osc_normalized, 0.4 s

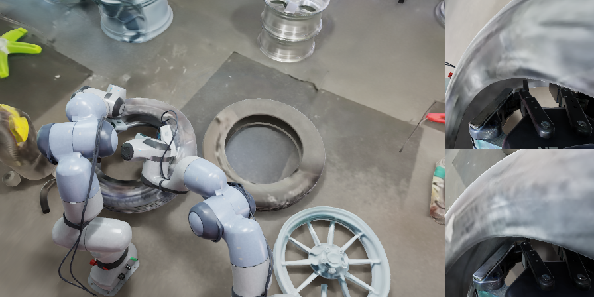R 519 325 120, 65 -7 -76, -63 -60 -48, 40. L 311 593 126, -76 1 -65, 54 57 -62, 39. Camera -90 -215 1337, 48 22 -85, 42 -91 0

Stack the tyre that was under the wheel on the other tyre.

[-0.005, 0.017, 0.106, 0.001, -0.005, 0.007, 0.10, -0.007, 0.015, 0.088, 0.001, -0.003, -0.001, 0.08]
